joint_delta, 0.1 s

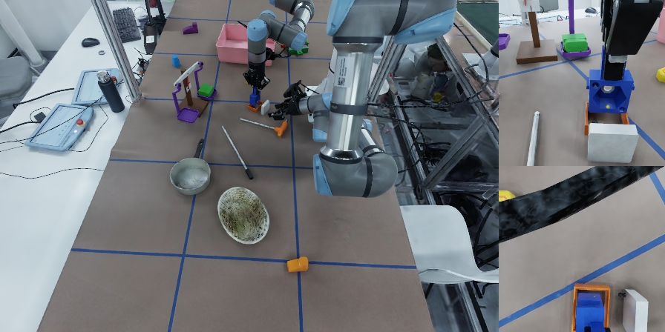R joints 24 -37 87 -99 106 193, 378 32 104, -1 0 -100, -86 50 1, 13. L joints 2 -106 -94 -150 -41 -45, 295 107 52, 71 -41 -57, -49 -87 1, 63. Camera 366 1136 1015, 2 -59 -81, -100 -4 0

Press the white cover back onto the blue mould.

R500500500500500501487 L513480530438522558507
